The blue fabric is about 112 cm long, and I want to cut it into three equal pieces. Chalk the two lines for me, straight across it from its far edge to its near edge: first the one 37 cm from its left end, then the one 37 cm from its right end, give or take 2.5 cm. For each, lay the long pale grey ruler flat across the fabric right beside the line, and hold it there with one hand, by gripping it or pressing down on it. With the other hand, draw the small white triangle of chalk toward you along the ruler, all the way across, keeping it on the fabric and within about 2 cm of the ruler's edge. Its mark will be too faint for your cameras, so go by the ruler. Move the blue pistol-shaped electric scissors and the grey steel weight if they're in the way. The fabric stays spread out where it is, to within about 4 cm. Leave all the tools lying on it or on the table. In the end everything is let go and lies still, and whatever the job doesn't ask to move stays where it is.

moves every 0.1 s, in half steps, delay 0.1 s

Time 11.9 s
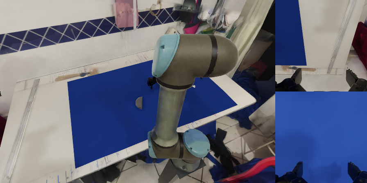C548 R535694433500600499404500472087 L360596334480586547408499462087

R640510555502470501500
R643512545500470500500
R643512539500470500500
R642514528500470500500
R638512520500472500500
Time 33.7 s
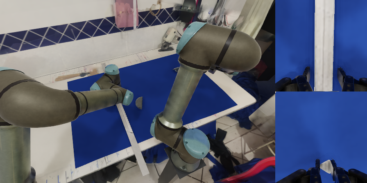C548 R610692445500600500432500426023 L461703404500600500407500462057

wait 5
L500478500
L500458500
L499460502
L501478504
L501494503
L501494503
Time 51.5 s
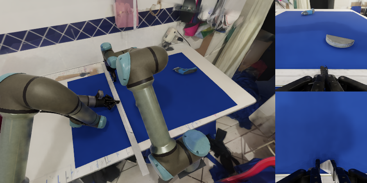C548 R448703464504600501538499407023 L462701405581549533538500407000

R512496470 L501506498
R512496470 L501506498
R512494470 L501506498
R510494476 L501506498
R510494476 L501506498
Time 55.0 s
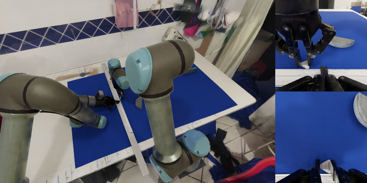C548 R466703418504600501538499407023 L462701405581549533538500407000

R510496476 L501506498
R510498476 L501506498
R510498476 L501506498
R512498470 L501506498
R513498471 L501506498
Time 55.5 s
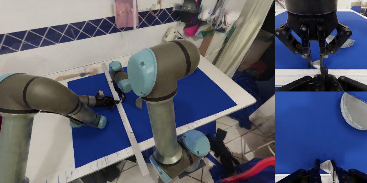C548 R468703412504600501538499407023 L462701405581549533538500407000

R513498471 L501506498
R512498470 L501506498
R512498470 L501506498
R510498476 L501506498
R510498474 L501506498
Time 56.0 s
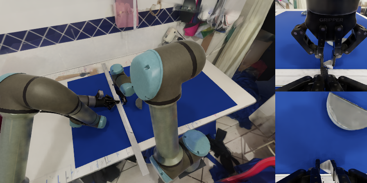C548 R471703405504600501538499407023 L462701405581549533538500407000

R510498474 L501506498
R512498468 L501506498
R512498470 L501506498
R512498470 L501506498
R512498470 L501506498
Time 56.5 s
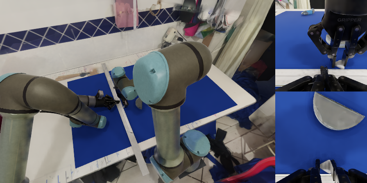C548 R474703399504600501538499407023 L462701405581549533538500407000

R513498471 L501506498
R510498476 L501506498
R510498476 L501506498
R510498474 L501506498
R512498468 L501506498
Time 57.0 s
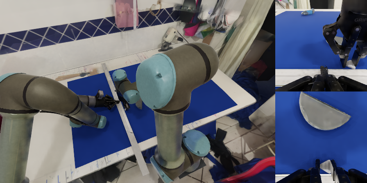C548 R476703392504600501538499407023 L462701405581549533538500407000

R512496470 L501506498
R512496470 L501506498
R513498471 L501506498
R511500472 L501506498
R509500478 L501506498
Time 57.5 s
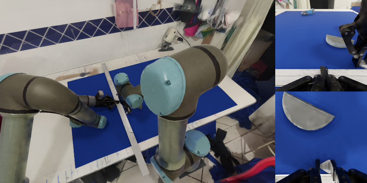C548 R479703385504600501538499407023 L462701405581549533538500407000

R510500476 L501506498
R511500472 L501506498
R512498468 L501506498
R512498468 L501506498
R514498469 L501506498
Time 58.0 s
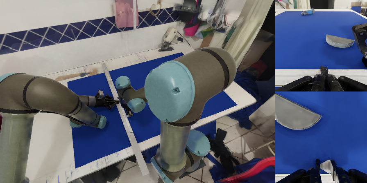C548 R482703379504600501538499407023 L462701405581549533538500407000

R512498470 L501506498
R512498470 L501506498
R510498476 L501506498
R510498476 L501506498
R510498476 L501506498
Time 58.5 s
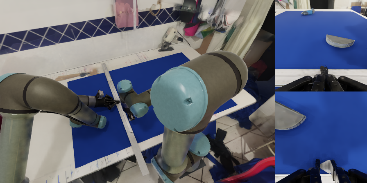C548 R484703373504600501538499407023 L462701405581549533538500407000

R512498470 L501506498
R512498470 L501506498
R512500470 L501506498
R511500472 L501506498
R513500471 L501506498
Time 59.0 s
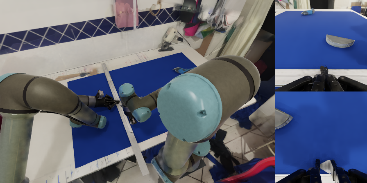C548 R487703366504600501538499407023 L462701405581549533538500407000

R512498474 L501506498
R510498474 L501506498
R510498474 L501506498
R512498470 L501506498
R512500470 L501506498
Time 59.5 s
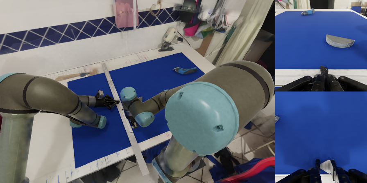C548 R489703360504600501538499407023 L462701405581549533538500407000

R512500470 L501506498
R512500470 L501506498
R514500469 L501506498
R510500474 L501506498
R510500474 L501506498
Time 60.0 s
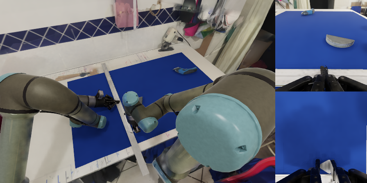C548 R492703354504600501538500407023 L462701405581549533538500407000

R511500472 L501506498
R514500469 L501506498
R514500469 L501506498
R514498469 L501506498
R512498468 L501506498
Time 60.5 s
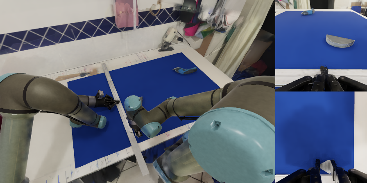C548 R495703347504600501538500407023 L462701405581549533538500407000

R512498470 L501506498
R509502478 L501506498
R509502480 L501506498
R509502480 L501506498
R510500476 L501506498
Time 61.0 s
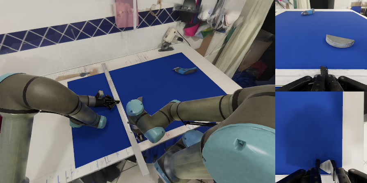C548 R497703341504600501537500407023 L462701405581549533538500407000

R509500480 L501506498
R507500483 L501506498
R507500485 L501506498
R507500485 L501506498
R507500485 L501506498
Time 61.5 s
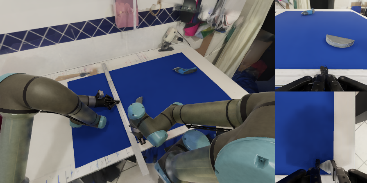C548 R499703337504600501538500407023 L462701405581549533538500407000

R504500487 L501506498
R504500489 L501506498
R503500490 L501506498
R505500491 L501506498
R504500493 L501506498
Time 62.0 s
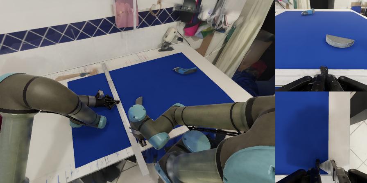C548 R499703335504600501538500407023 L462701405581549533538500407000

R504500493 L501506498
R502500492 L501506498
R502500492 L501506498
R502500494 L501506498
R504500495 L501506498
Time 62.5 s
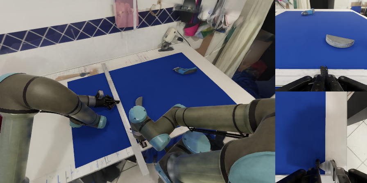C548 R500703333504600501538500407023 L462701405581549533538500407000

R502500494 L501506498
R502500492 L501506498
R502500494 L501506498
R504500495 L501506498
R504500495 L501506498
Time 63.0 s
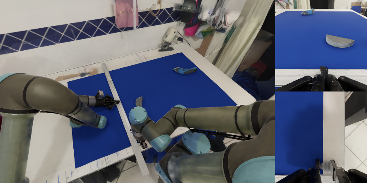C548 R500703332504600501538500407023 L462701405581549533538500407000

R504500493 L501506498
R501500496 L501506498
L501506498
L501506498
R500500500 L501506498
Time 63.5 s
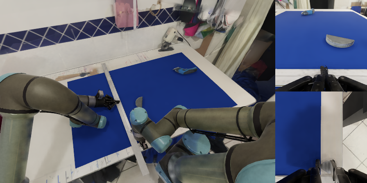C548 R501703331504600501538499407023 L462701405581549533538500407000

R500502500 L501506498
R500500500 L501506498
L501506498
R501498498 L501506498
L501506498
L501506498
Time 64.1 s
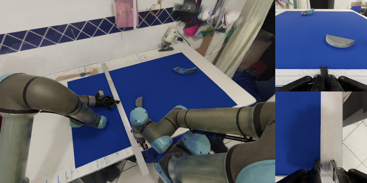C548 R501704331504600501538499407023 L462701405581549533538500407000

L501506498
L501506498
L501506498
L501506498
L501506498
L501506498
L501506498
R501488503 L501506498
R503476505 L501506498
R502468507 L501506498
R503468505 L501506498
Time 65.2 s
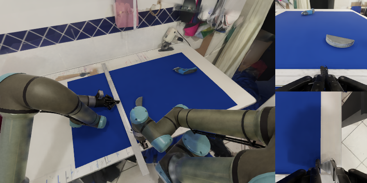C548 R501701331504600501538499407023 L462701405581549533538500407000

R503468505 L501506498
R503468505 L501506498
R502468507 L501506498
R503476505 L501506498
R504476508 L501504498
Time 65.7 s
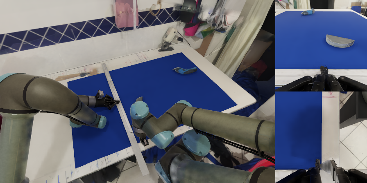C548 R502693332504600501538499407023 L462701405581549533538500407000

R504476508 L501502498
R505470512 L501500498
R505470512 L501498498
R505470512 L501496498
R505470512 L500494500
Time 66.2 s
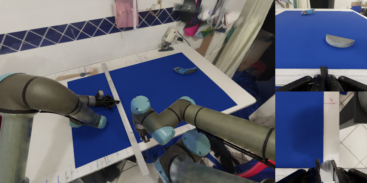C548 R503687334504600501538499407023 L462701405580550533538500407000

R505470512 L500494500
R505478510 L500496500
R505478510 L501496498503504503500
R505476510 L501498498503508505500
R506470514 L501498498505510506500
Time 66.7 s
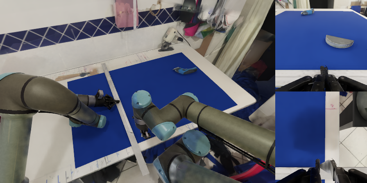C548 R504681337504600501538499407023 L462700405580550532536501407000

R506472514 L503500499503510505500
R506472514 L500498500505508506500
R506470514 L499498502504508508500
R506470514 L499498502504508508500
R505478512 L500498500503508505500
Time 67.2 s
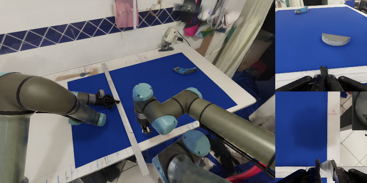C548 R505675340504600501538499407023 L462700404580554527529505405000

R505480512 L500498500503508505500
R505478512 L500498500503508505500
R505472516502500501490 L500498500504508508500
R505472516 L500498500504508508500
R505472516504500501490 L502498501504510508500
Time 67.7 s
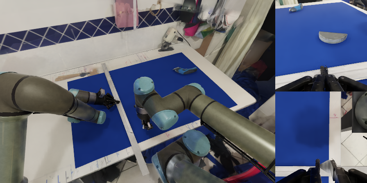C548 R506669343504600502538500407023 L462700404579557523523508403000

R505472516 L504498499504510508500
R505472516 L504496499505510506500
R505478512 L503496499503508505500
R505480512502500501490 L503498499503508505500
R506478514504500501490 L502498501503508505500
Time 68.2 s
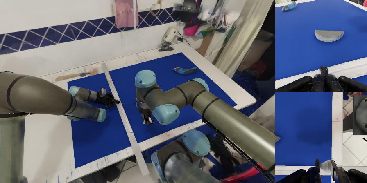C548 R507663346503600503537502407023 L462700403577561519516511402000

R505472518 L502498501504510508500
R505472518504500501490 L504498501504510508500
R505472518 L504498499504510508500
R507474519504500501490 L504498499503508505500
R505472518504500501490 L503498499502510507500
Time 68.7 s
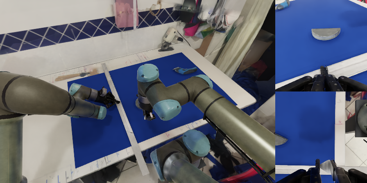C548 R508657350502600506537504407023 L462700403575564515508514401000

R504480514 L502498501503508505500
R502480513504500501490 L502498501505508506500
R504478514 L504498499505508506500
R505472518506500502490 L504498499504510508500
R505472518 L504498499502510507500
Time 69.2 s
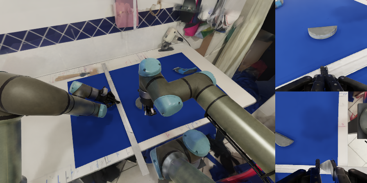C548 R509652353501600509537508408023 L462700403573568512501517401000

R502474520506500502490 L502498501502508507500
R502474520 L503498499505508506500
R504474520506500502490 L503498499505510506500
R504480514 L504498499503508505500
R502480513504500501490 L504498501503508505500
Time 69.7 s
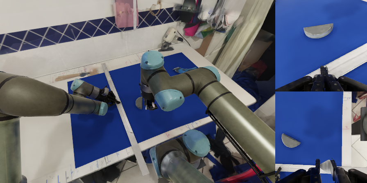C548 R509645357500599512537511408023 L462700402570571508493518402000

R502478515504500501490 L504498501503508505500
R502474520505500504490 L503498499504510508500
R502474520 L503498499504510508500
R502474520506500502490 L503498499504510508500
R502474520 L504498501504510508500
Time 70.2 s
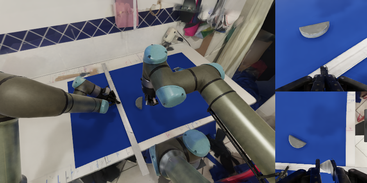C548 R510640361498599516537515408023 L462700402566575505485520403000

R504474520506500502490 L504496499504510508500
R503480516 L504498501503508505500
R502482515504500501490 L502498501503506505514
R501478517504498501490 L502498501503508505509
R502474521506500502490 L503498499504510508508
